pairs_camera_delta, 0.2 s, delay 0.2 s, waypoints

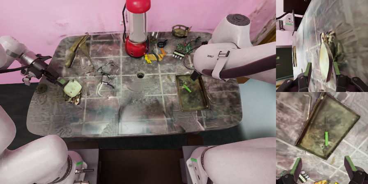R 306 -81 802, 0 41 91, -78 57 -26, 91. L -423 -47 898, 76 62 22, -48 30 83, 49. Camera 849, -1 -42 -91

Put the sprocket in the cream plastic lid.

R: position x=+0 y=+0 z=+0 rotation rx=-0.2 ry=+0.6 rz=+0.5 grip=+1 | L: position x=+2 y=+2 z=+0 rotation rx=+1.0 ry=+0.0 rz=-0.1 grip=+42
